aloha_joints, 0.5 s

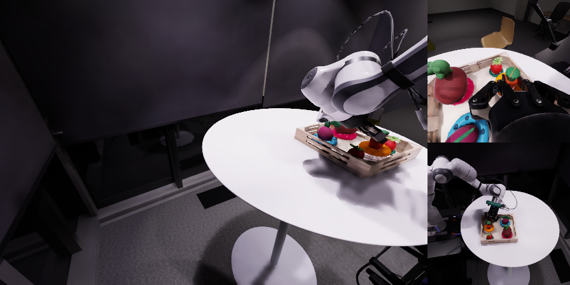R joints -9 26 10 -112 -47 94 -32, 476 -178 84, -45 -68 -57, -84 55 1, 36. Camera 275 565 378, 77 -40 -49, -47 -88 -3
[-0.164, 0.457, 0.175, -1.953, -0.828, 1.645, -0.564, 0.41]

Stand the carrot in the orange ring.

[-0.164, 0.474, 0.164, -1.961, -0.836, 1.668, -0.553, 0.00]
